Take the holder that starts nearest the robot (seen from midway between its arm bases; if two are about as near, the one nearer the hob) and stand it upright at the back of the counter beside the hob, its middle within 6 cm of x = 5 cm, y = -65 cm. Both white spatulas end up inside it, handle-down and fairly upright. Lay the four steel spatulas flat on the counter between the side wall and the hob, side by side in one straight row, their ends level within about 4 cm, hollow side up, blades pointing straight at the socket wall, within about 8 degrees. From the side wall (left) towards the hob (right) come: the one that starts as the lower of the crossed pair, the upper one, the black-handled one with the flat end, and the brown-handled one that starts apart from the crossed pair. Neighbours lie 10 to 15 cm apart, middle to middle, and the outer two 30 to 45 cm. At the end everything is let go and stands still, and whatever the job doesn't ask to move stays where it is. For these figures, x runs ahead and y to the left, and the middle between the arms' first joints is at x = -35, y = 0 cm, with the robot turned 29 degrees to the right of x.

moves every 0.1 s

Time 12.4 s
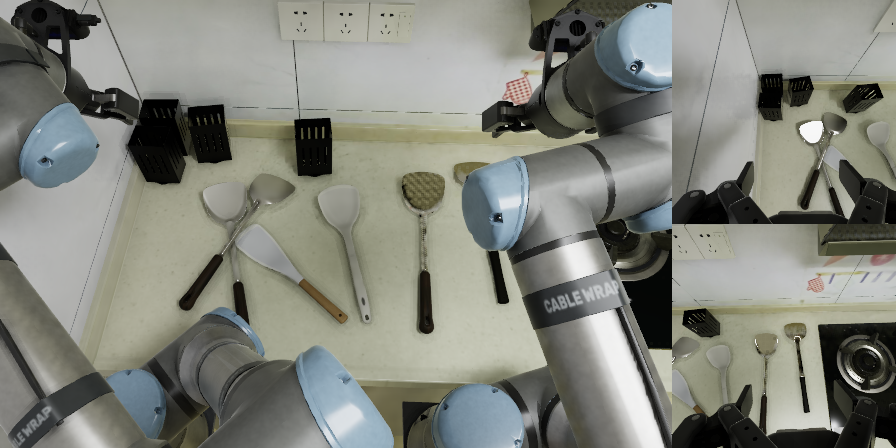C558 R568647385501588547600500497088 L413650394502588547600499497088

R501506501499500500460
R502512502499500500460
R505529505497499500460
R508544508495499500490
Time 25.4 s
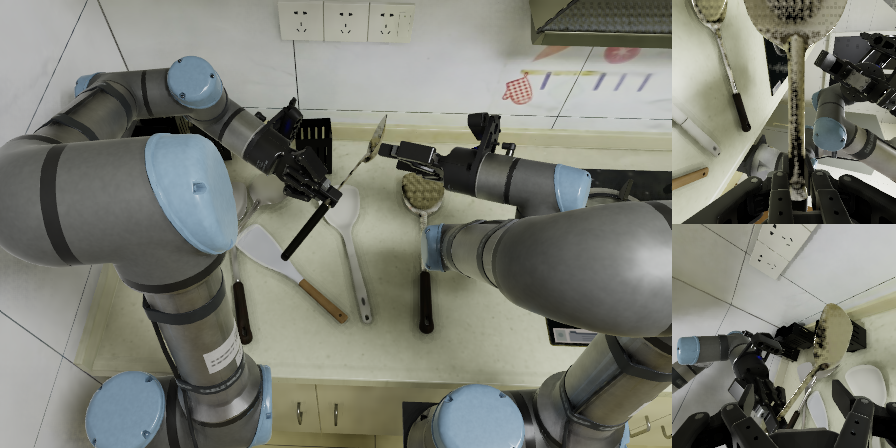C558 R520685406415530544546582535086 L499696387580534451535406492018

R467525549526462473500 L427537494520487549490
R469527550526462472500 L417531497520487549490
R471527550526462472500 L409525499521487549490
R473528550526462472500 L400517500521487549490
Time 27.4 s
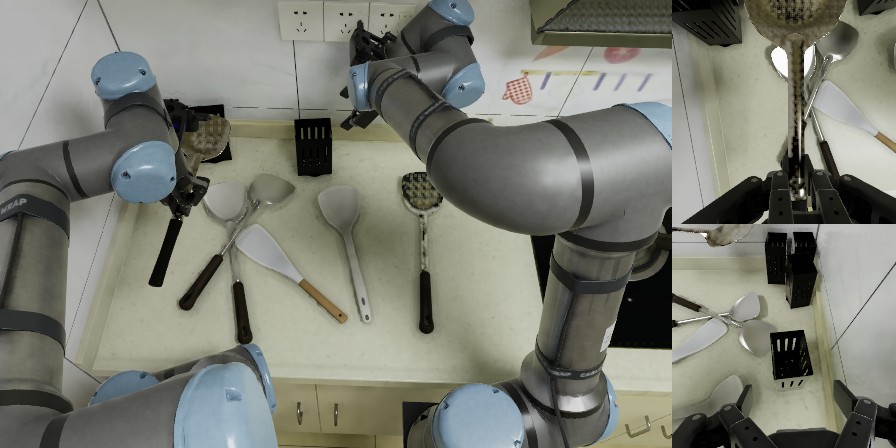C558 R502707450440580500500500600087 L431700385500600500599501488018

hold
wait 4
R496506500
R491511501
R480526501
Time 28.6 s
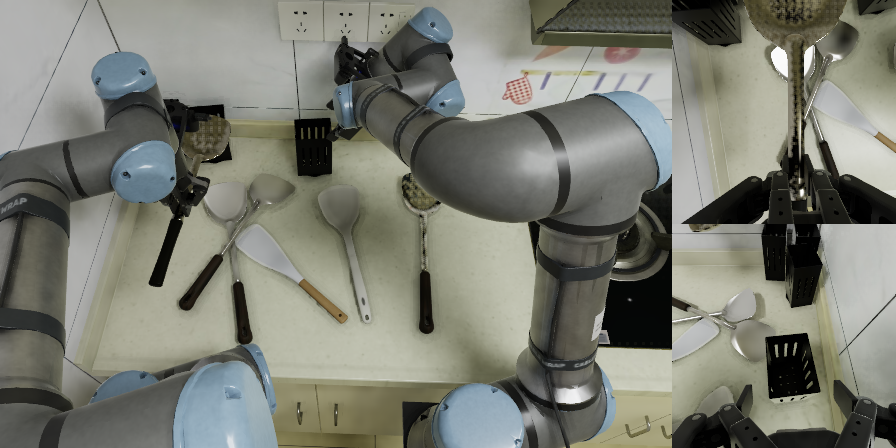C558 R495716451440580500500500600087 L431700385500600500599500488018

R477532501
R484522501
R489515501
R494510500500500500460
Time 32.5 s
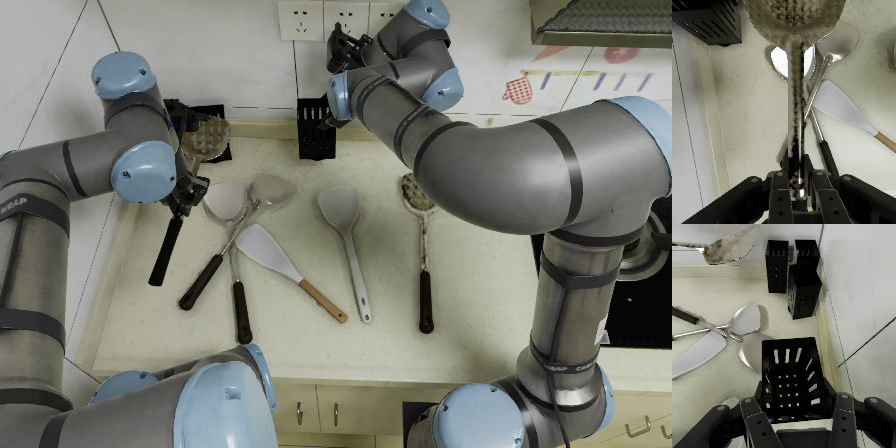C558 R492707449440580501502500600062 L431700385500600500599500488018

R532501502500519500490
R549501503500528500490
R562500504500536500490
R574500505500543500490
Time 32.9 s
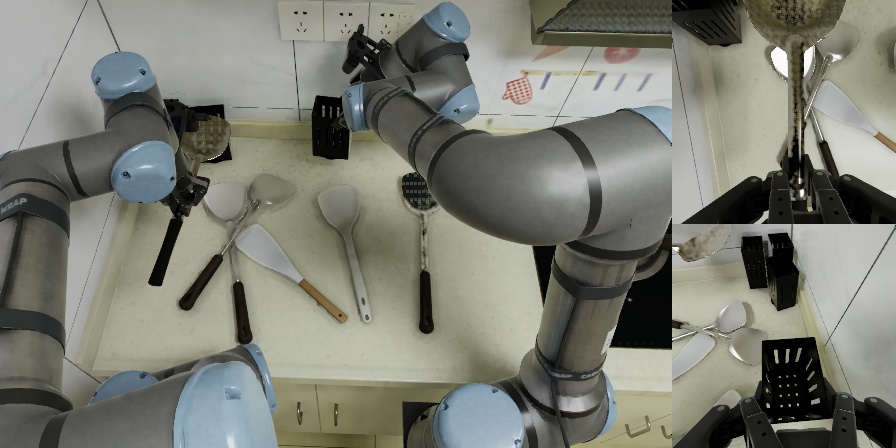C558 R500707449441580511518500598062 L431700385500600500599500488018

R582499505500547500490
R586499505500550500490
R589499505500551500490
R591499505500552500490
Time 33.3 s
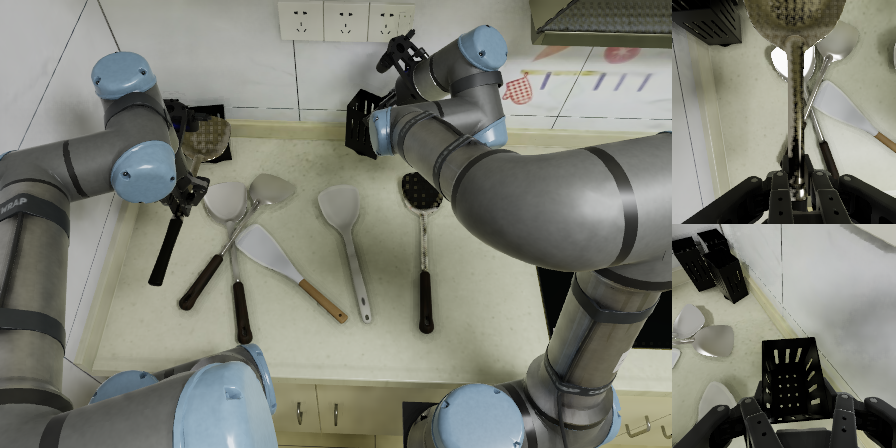C558 R519707451450580532554500584062 L431700385500600500599500488018

R592499505500553500490
R594502505501553500490
R596505505501553500490
R600512505501552500490
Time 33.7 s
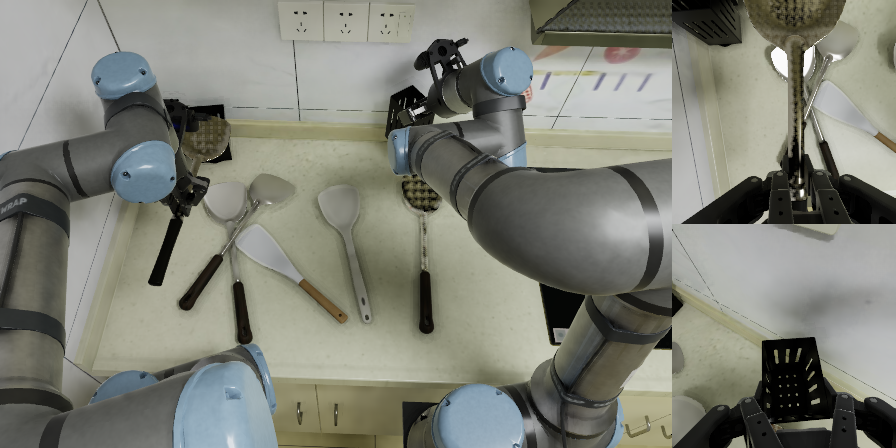C558 R544707453471580552588500548062 L431700385500600500599500488018

R604517504501552500490
R599525504501547500490
R593532503500543500490
R569539501500531500490
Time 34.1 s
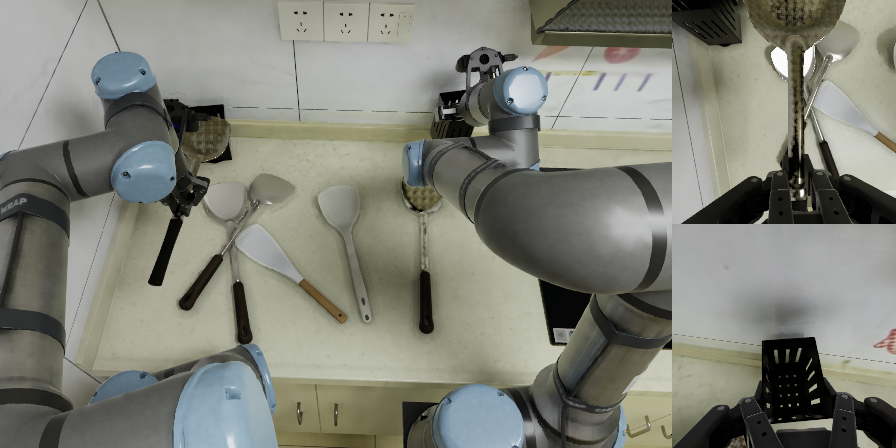C558 R568712454494580560599500510062 L431700385500600500599500488018

R546543500500521500490
R527539499500512500490
R514534499500506500490
R507524499500503500490
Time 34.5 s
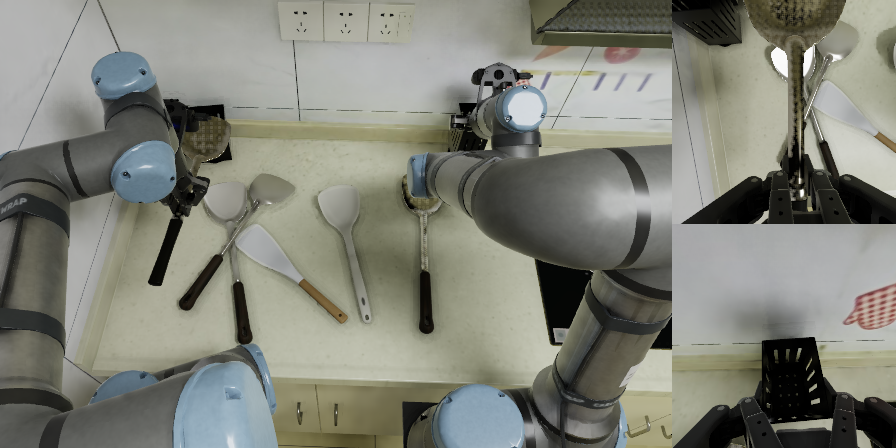C558 R576721454502580560600500497062 L431700385500600500599500488018

R503516499
R502509499500501500526
R501505498500501500526
R501503498500500500526
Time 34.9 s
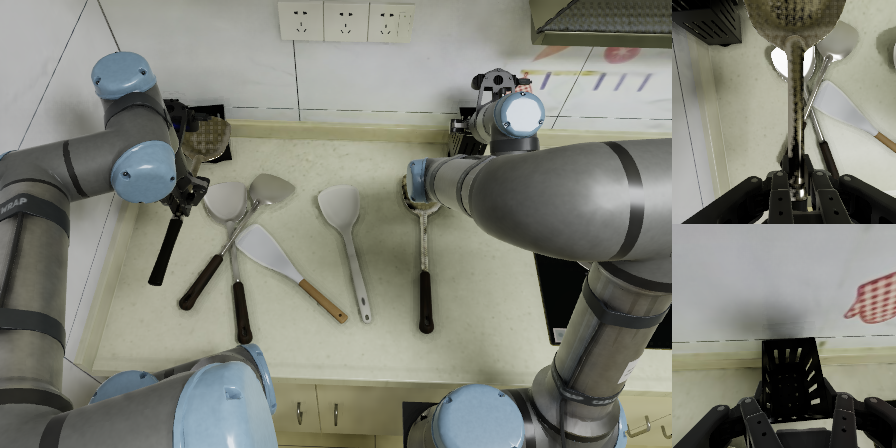C558 R577723454502580560600500496064 L431700385500600500599500488018

R501502498500500500526
R500501499499500500522
R500501499499500500507
hold
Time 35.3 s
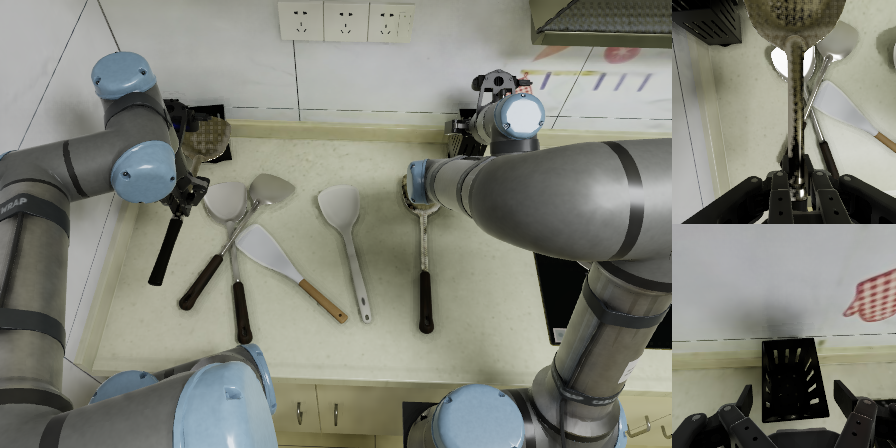C558 R577723453503580560600500496087 L431700385500600500599500488018

hold
hold
hold
hold
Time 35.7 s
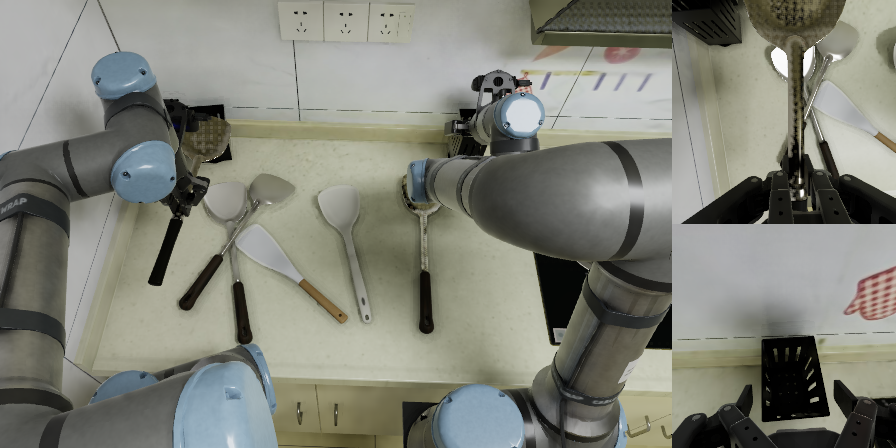C558 R577724453503580560600500496087 L431700385500600500599500488018

hold
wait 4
R500492494
R499483488
R495468472499499500500
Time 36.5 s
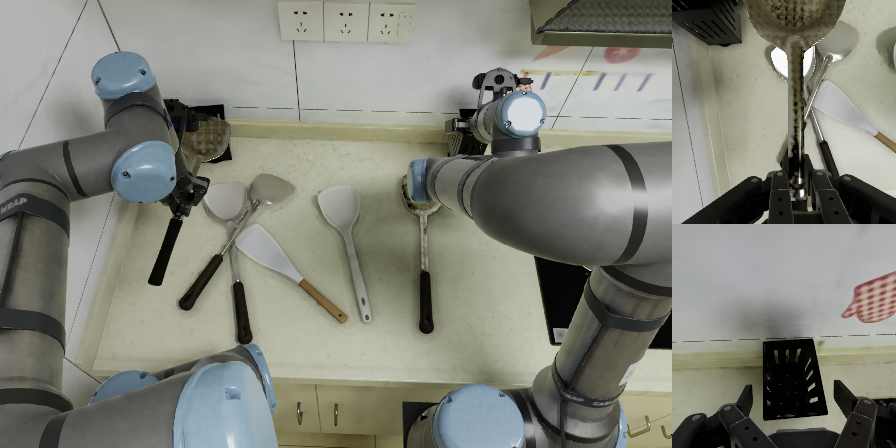C558 R577721453502580560600500496087 L431700385500600500599500488018

R490457458498498499500
R471464446494493498500
R454476439490489496500
R437493436485485494500
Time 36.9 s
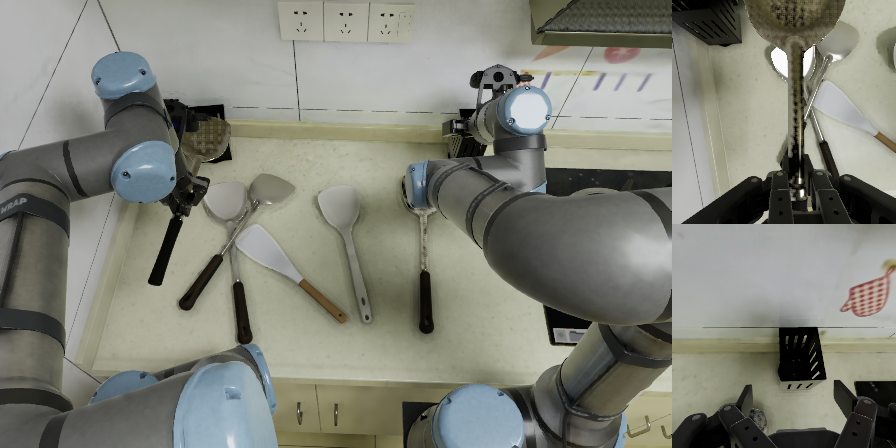C558 R570712442501582557600498501087 L431700385500600500599500488018

R425505434482482493500
R417513433481480492467
R414518433480479491467
R412520432480478491467
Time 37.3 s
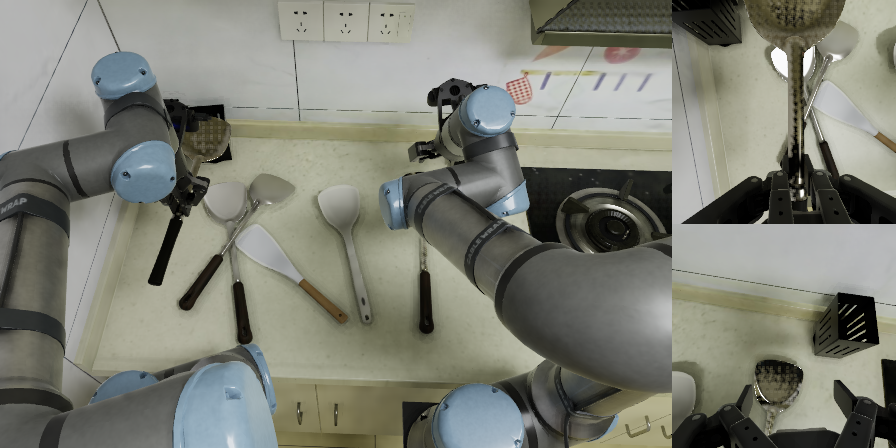C558 R551714426498590544598494517080 L431700385500600500599500488018

R412520432479478491490
R411520432479478491481
R411520432479478491500
R411520432479478491500
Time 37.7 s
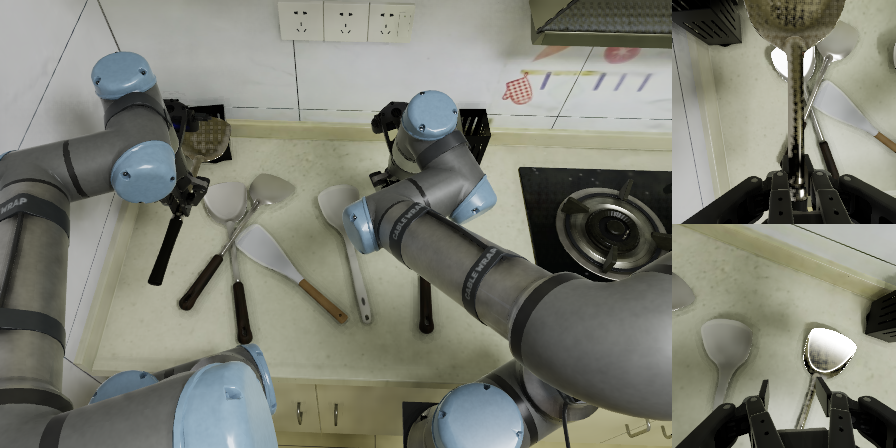C558 R532718412498596529594492534054 L431700385500600500599500488018

R411519433480478491500
R411519433480478491500
R411519433480478491500
R413519435480478491500
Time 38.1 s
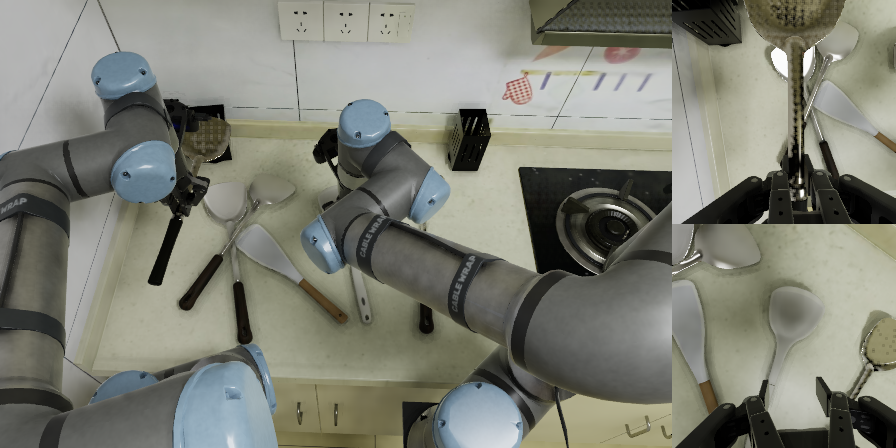C558 R507723395501599511584493554054 L431700385500600500599500488018

R415518436480479491500
R424516443482481492500
R433514449484483493500
R448511460488487495500
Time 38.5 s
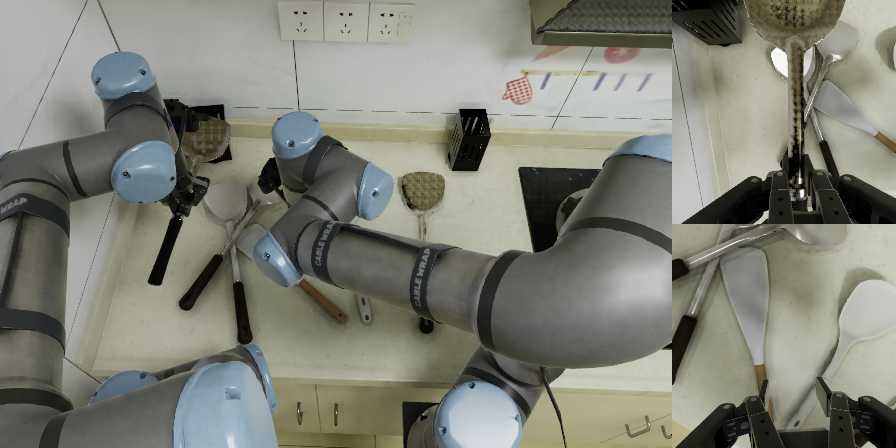C558 R488727381507600496573498568054 L431700385500600500599500488018

R462509470491490496500
R476506481494494497500
R486504489496496498500
R493503494498498499500
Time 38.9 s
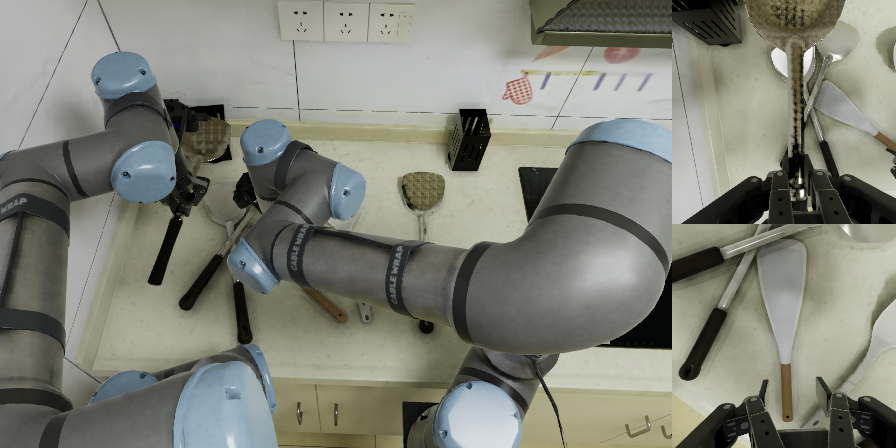C558 R481729376510599491569500572054 L431700385500600500599500488018

R497502497
R499501498
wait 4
R501507500
R501514500
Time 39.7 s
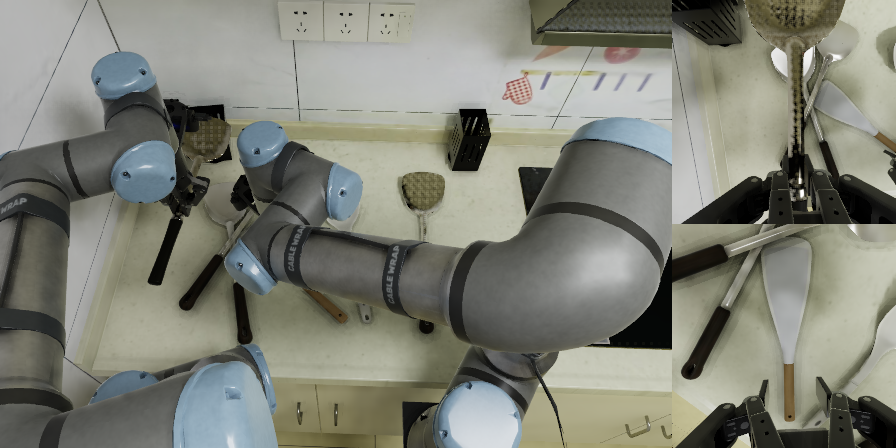C558 R480729375510599490568500573054 L431700385500600500599500488018

R501531500
R501546499
R501552499
R502553499
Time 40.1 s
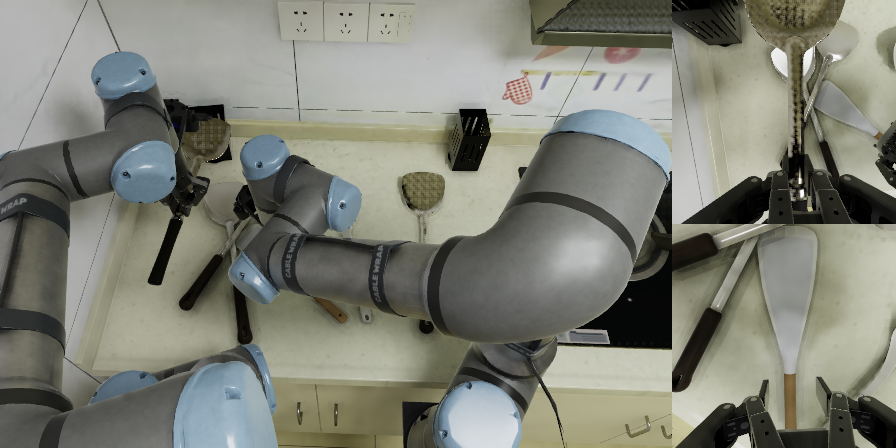C558 R480738375510599490568500573054 L431700385500600500599500488018

R502544499
R501535500
R501524500
R501517500
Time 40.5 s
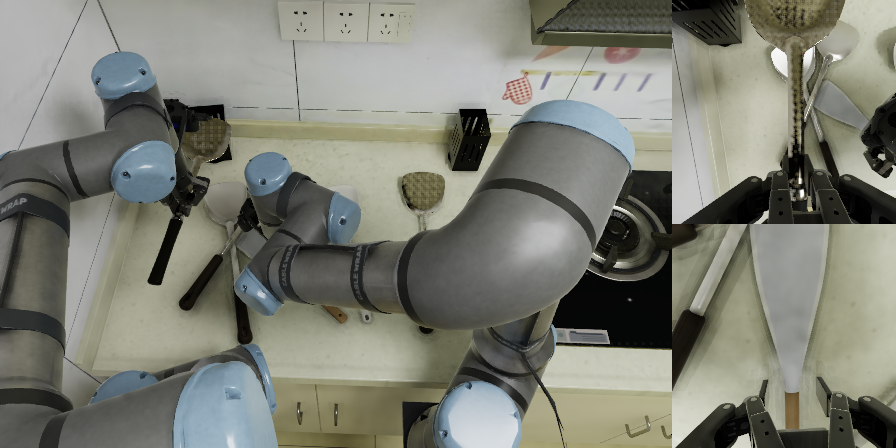C558 R480747375510599490568500573054 L431700385500600500599500488018

R501510500500501500460
R501506500500501500460
R501503500500501500460
hold
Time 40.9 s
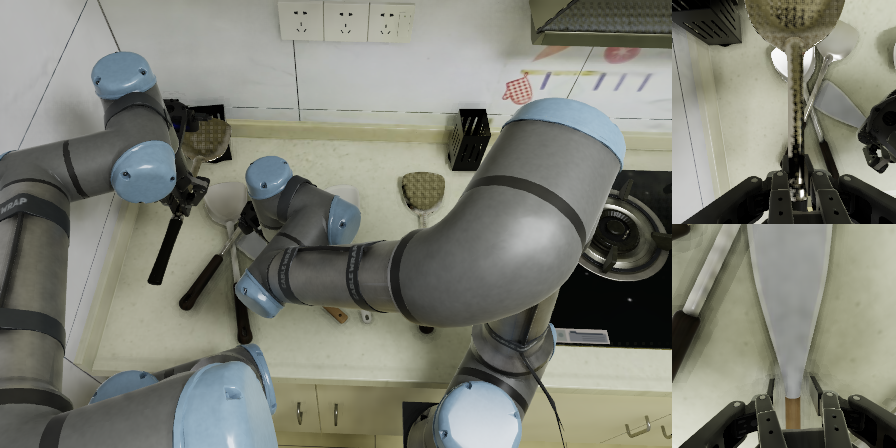C558 R480749375510599490569500573041 L431700385500600500599500488018

R501501500500501500460
R500500500500500500473
R500500500500500500478
R500500500500500500478
R500500500500500500478
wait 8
R504498497
R507497495
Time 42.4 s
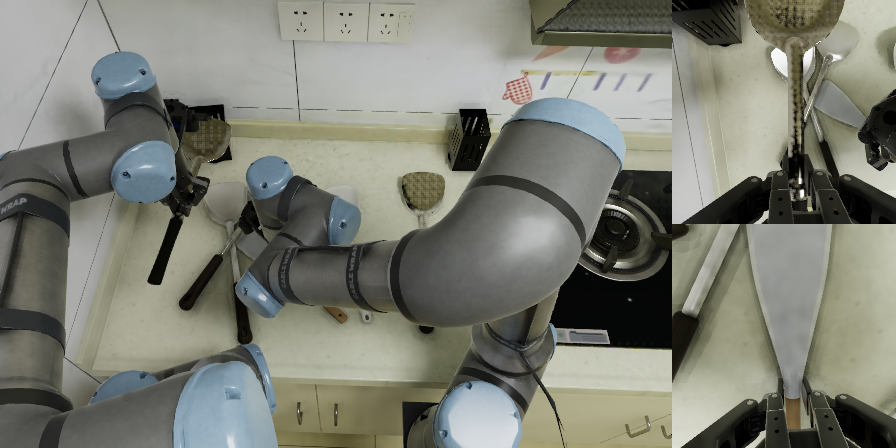C558 R481749375510599490569500572022 L431700385500600500599500488018

R510484493
R512472491
R515455497503501501490
R518443504505502502490
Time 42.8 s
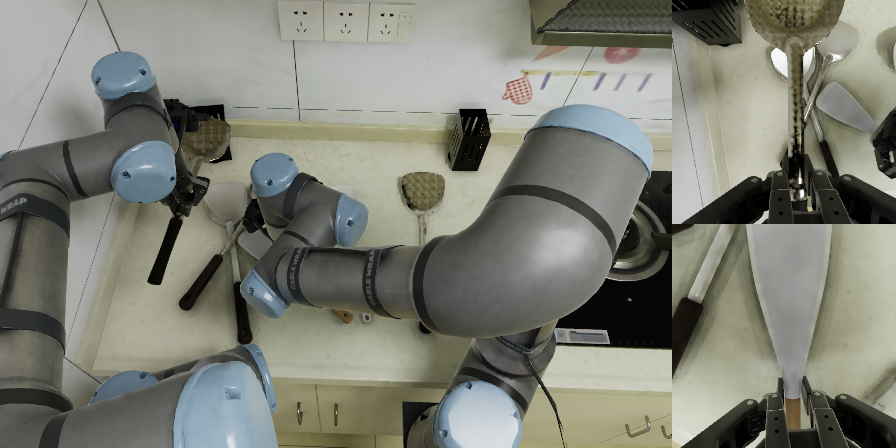C558 R484744373510599491569500572022 L431700385500600500599500488018

R531438521513506504490
R543437538520509507490
R555438553527512510490
R564440562531513511490
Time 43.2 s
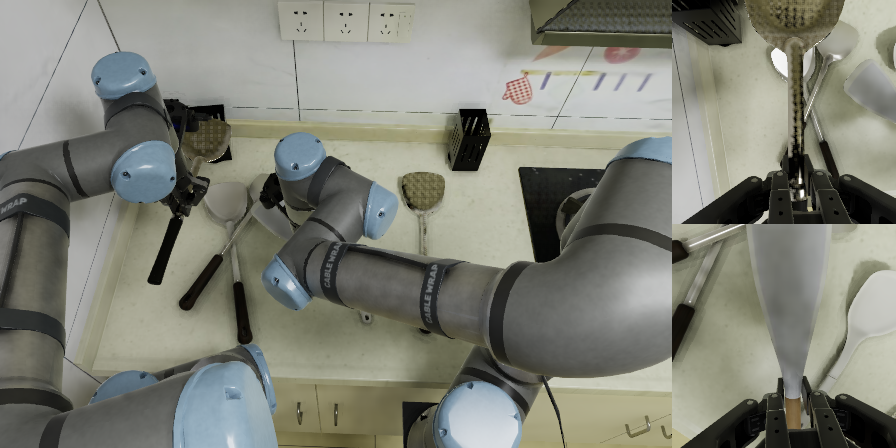C558 R493729380505600504574494567022 L431700385500600500599500488018

R569441568534514512490
R572441571535515513490
R574441572536516513490
R575440573536516513490
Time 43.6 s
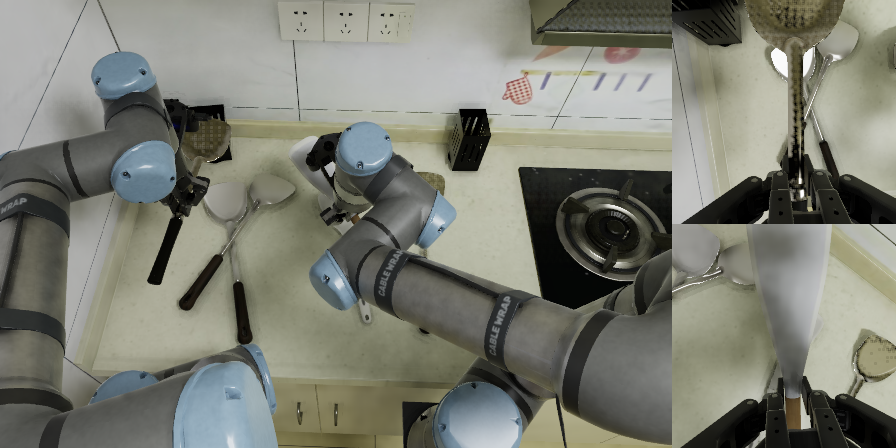C558 R509716397497595532582484555022 L431700385500600500599500488018

R575440573536516513490
R576439572536516513490
R576439572536516513490
R577439571536516513490
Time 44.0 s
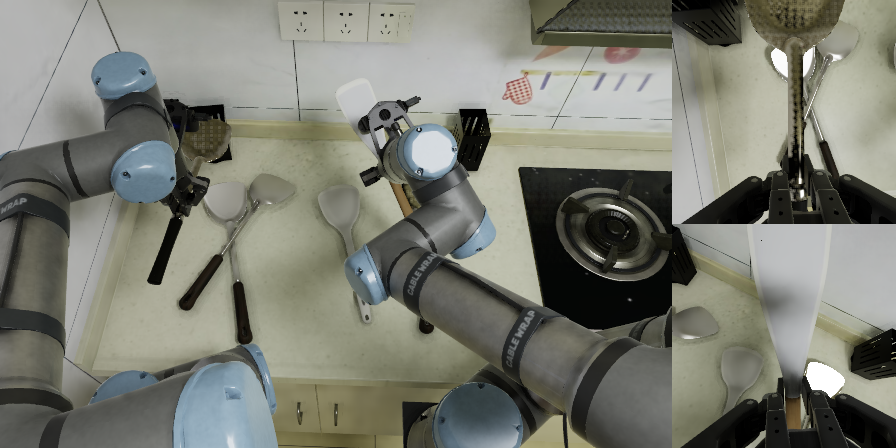C558 R527702415493580559591480538022 L431700385500600500599500488018

R577439571536516513490
R577439571537516512490
R577444570536516512490
R576448568535515512490
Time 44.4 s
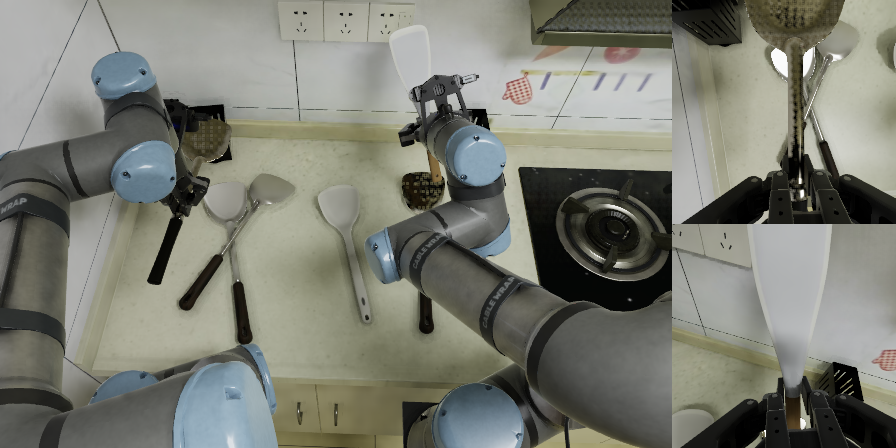C558 R545688433495559581596482519022 L431700385500600500599500488018

R575458566533514511490
R575469563531513511490
R570481556528512509490
R566490551525511508490
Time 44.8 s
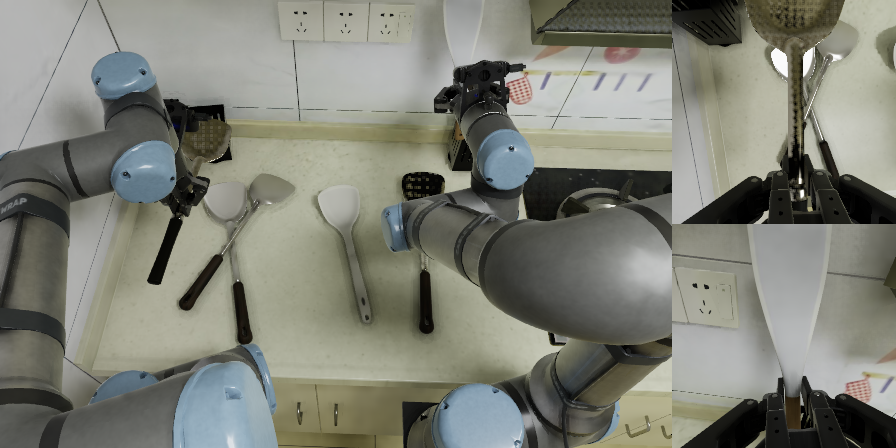C558 R562680448500536593599488504022 L431700385500600500599500488018

R552495539520508506490
R541498530515506505490
R526499519510504503490
R516499511506502502490
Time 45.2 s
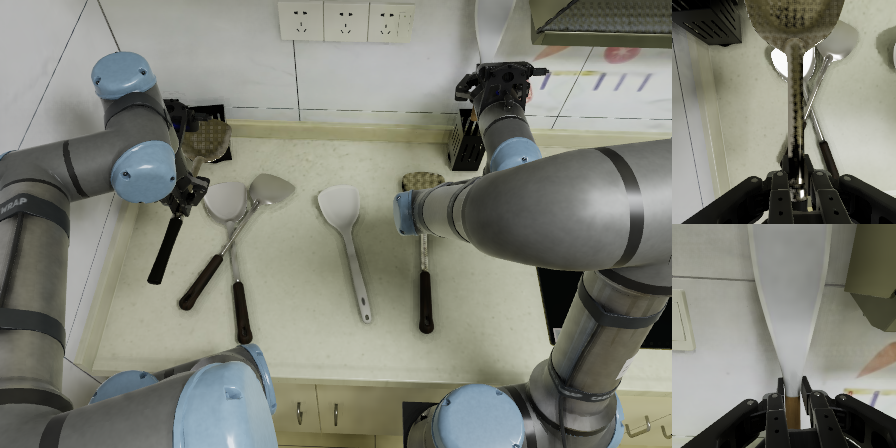C558 R573679456505523597600492497022 L431700385500600500599500488018

R508499506503501501490
R504498503
R502498502
R501498501
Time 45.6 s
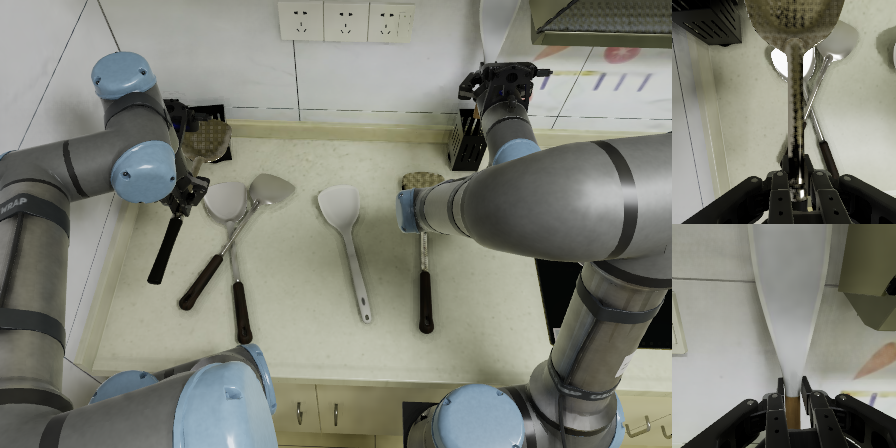C558 R574679457505521598600493496022 L431700385500600500599500488018

R500498501
hold
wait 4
R500505500
R500510501499500501490
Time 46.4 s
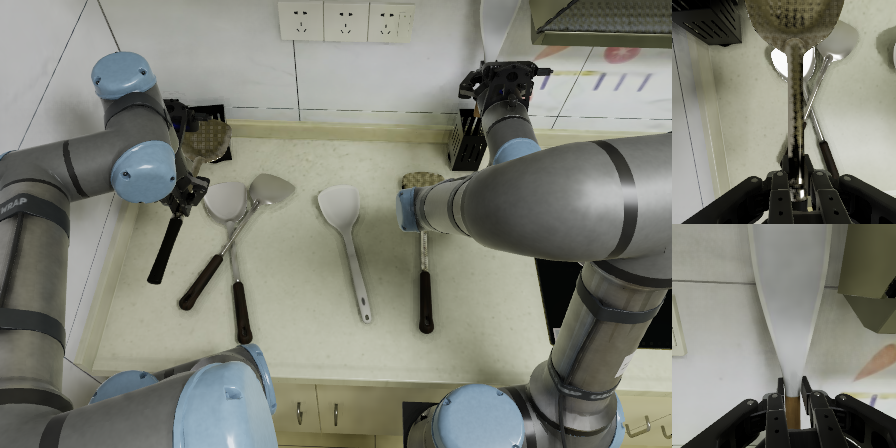C558 R574679457505521598600493496022 L431700385500600500599500488018

R501524502498500502490
R502537504496500503490
R504551505495500503490
R505561506494501504490
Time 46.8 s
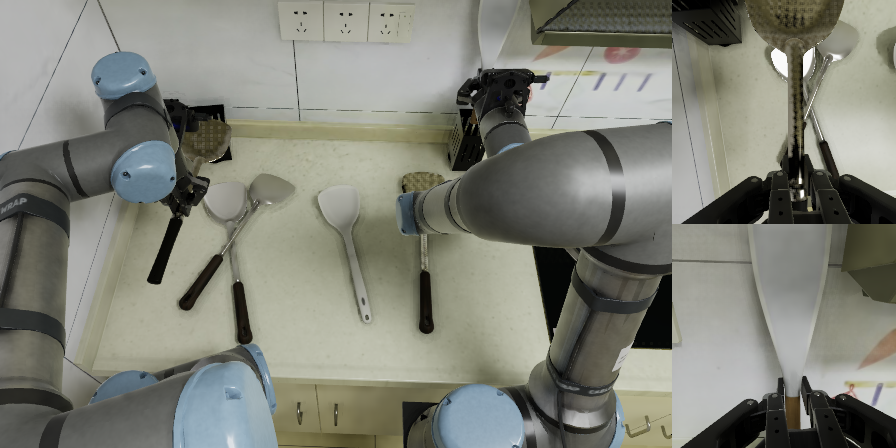C558 R575686458505523597600495496022 L431700385500600500599500488018

R506568507493501504490
R506572508493501505490
R505566507494500504490
R505560507495500504490
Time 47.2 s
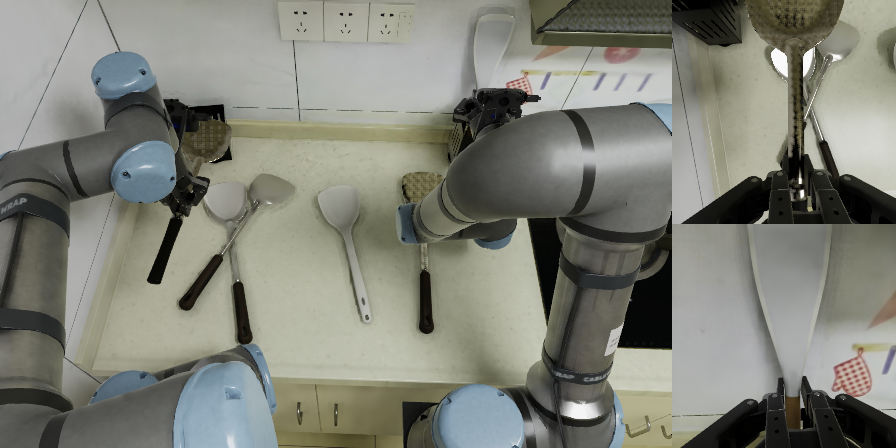C558 R576703460504529596600498496022 L431700385500600500599500488018

R504547505496500503490
R503536504
R502524502
R502514501
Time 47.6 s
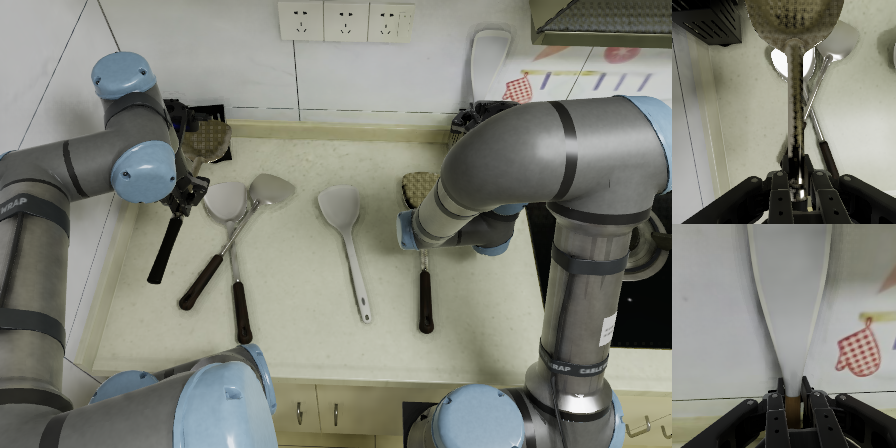C558 R576712461504532595600500496022 L431700385500600500599500488018

R501508500500500500520
R501504499500500500520
R501502498500500500520
R501501499500500500520
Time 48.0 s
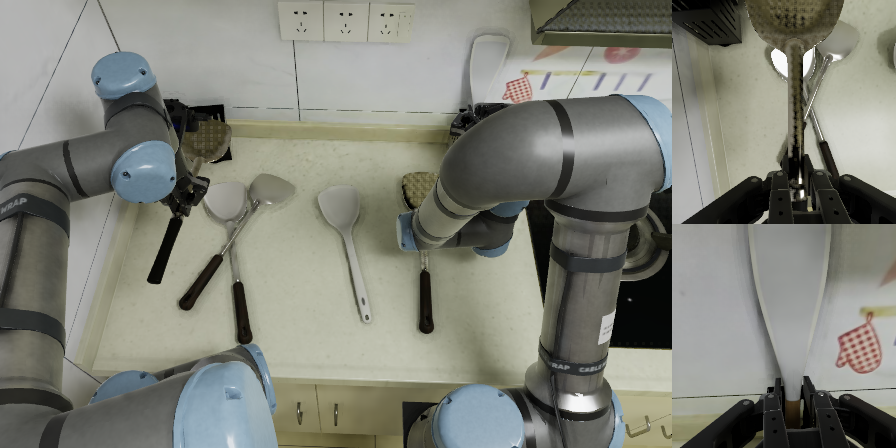C558 R577713461504531595600500496035 L431700385500600500599500488018

R501501499500500500514
hold
hold
hold
R500498489
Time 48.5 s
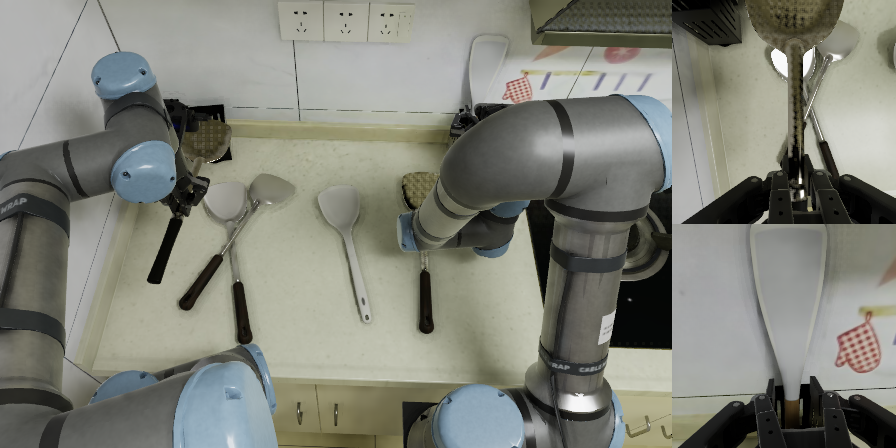C558 R577713461504531595600500496042 L431700385500600500599500488018

R499494479
R494488457498500499500
R489482439496499499500
R472489430485498498500
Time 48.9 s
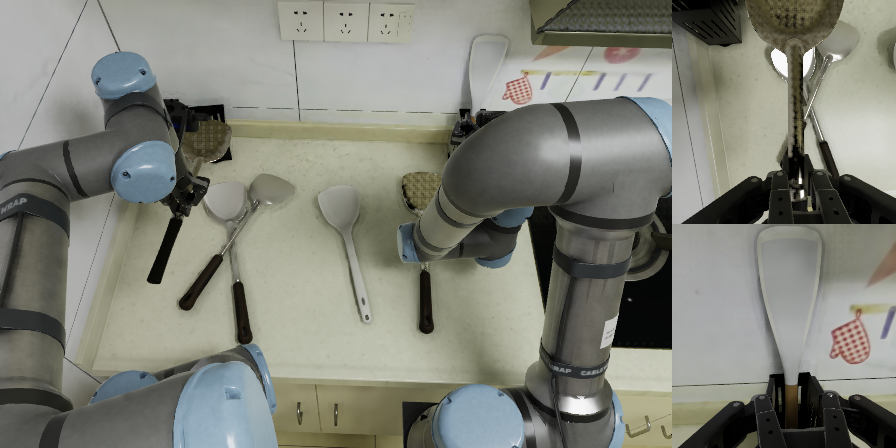C558 R576712452504533594600500496042 L431700385500600500599500488018

R457497426476497498500
R441509428465495497500
R430517429458494497500
R424522429454494496500
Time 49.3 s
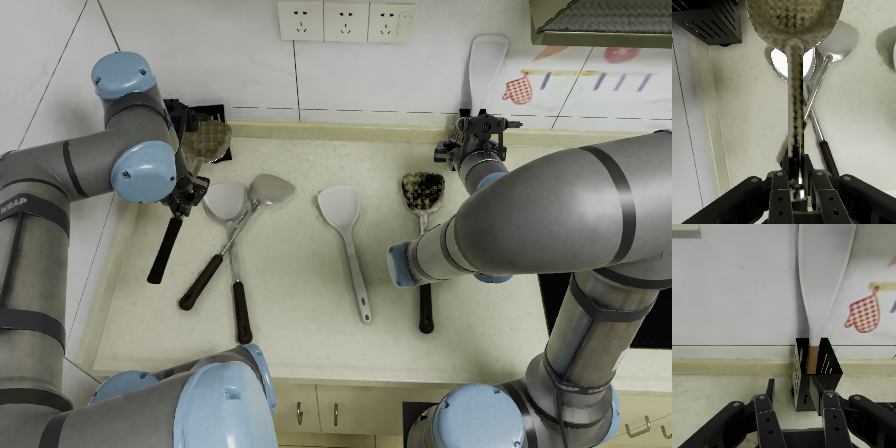C558 R563712436501556583600498500042 L431700385500600500599500488018

R421524429452493495500
R419525428450493495500
R416525426448493495500
R413524425447493494500
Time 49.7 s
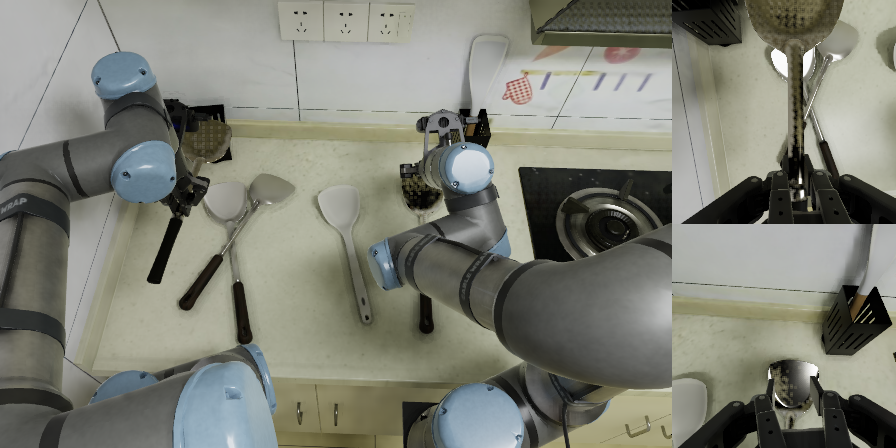C558 R545719421499582557600496507042 L431700385500600500599500488018

R411523423446492494500
R412521423446493494500
R415519425448493495500
R426516435455494495500
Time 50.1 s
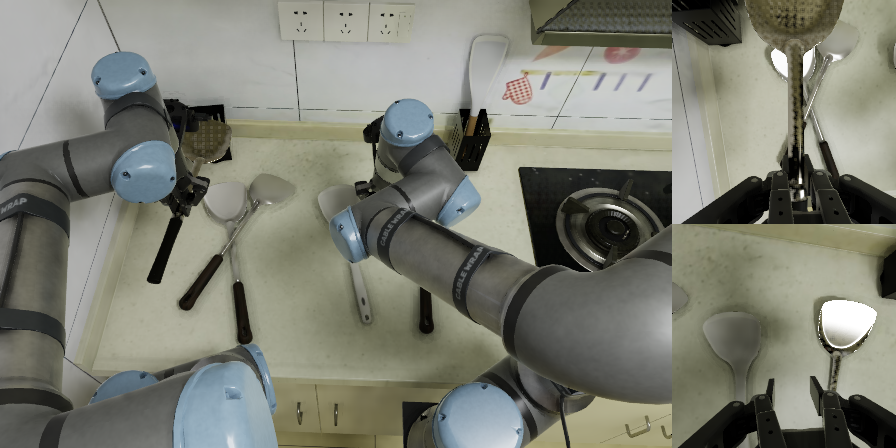C558 R524725404500599516599497515042 L431700385500600500599500488018

R436513444461495496500
R452510458470496497500
R464507469478497498500
R477504480486498499500
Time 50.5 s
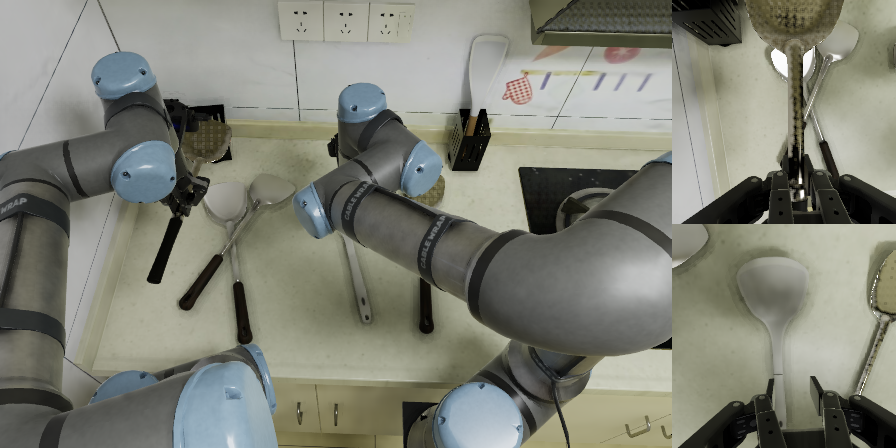C558 R511728393503599488598499520042 L431700385500600500599500488018

R486502489492499499500
R492500494496499499500
R496499498
R497499499
